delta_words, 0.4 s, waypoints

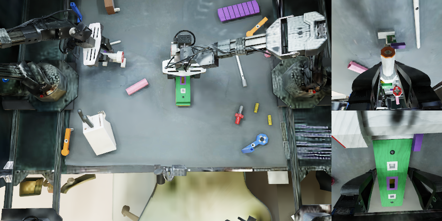R 57 1021 326, 0 100 6, 100 0 0, 62. L -213 973 386, 35 94 -2, 8 0 100, 21. Camera 1039, -1 98 18, 100 1 0

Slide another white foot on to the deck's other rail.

R down 1 away 1 tipaway 0 close 3 L right 0 tipaway 0 close 21
